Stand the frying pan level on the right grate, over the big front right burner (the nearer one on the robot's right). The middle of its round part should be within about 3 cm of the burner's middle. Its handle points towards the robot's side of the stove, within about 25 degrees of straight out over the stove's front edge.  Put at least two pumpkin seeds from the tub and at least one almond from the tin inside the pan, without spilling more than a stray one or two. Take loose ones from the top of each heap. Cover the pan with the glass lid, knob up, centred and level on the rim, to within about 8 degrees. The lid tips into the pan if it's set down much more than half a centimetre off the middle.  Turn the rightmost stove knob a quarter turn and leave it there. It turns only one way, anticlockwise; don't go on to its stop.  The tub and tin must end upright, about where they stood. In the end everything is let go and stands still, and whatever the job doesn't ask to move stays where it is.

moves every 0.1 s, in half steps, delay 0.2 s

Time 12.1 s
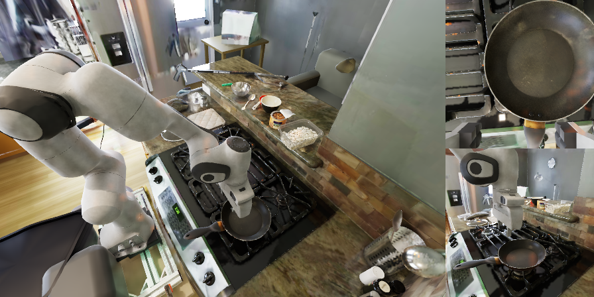C544 R510673360494600497551500414063e417555345

R614440629501470502500
R616442628501470502500
R617442630501470502500
R619442629501470502500
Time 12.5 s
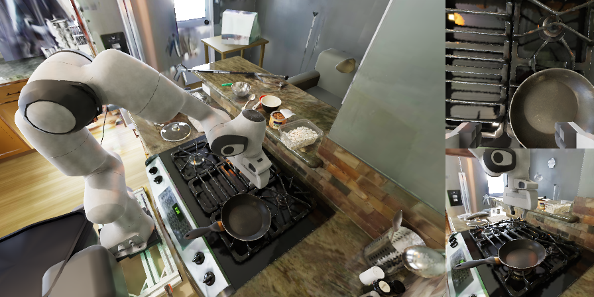C544 R523664377497600498562500422063e423556349

R619444629501470502500
R617450626501472502500
R619458623501476502500
R618470615499480504460
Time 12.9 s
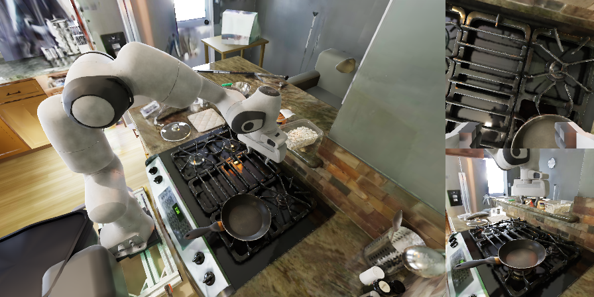C544 R540654399501600499575499434063e436560358

R619482610499484504460
R618496602499488504475
R618506596499492504500
R618516590497496505509
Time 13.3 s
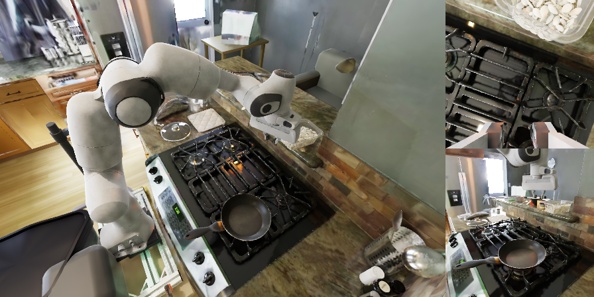C544 R553650413502600500581498441018e447566365

R617522586497498505500
R619524585
R619526585
R590516561
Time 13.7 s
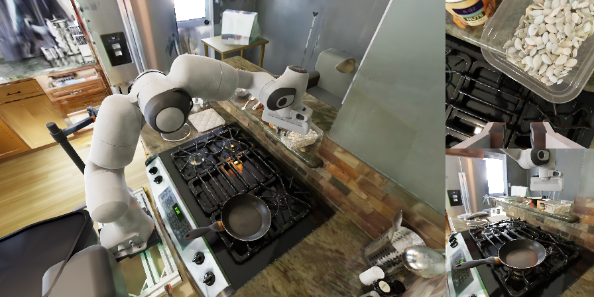C544 R570653428502600500583498445021e462581374

R563506538
R539492517
R522482503501506502500
R512480498501506504500
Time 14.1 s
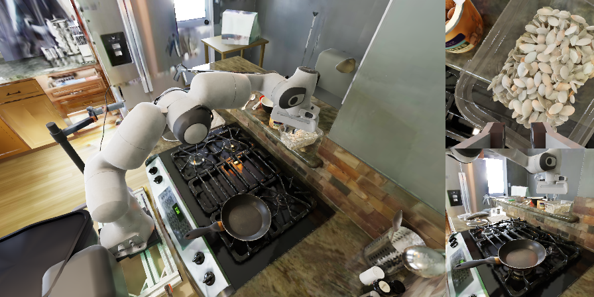C544 R579658436501600499584498446021e472595380

R509480497503506501500
R509482497502506499500
R506486498
R502492499
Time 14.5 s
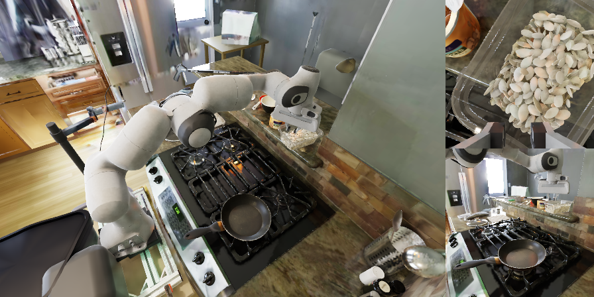C544 R581656435500600499583499444021e474599381

hold
hold
hold
hold
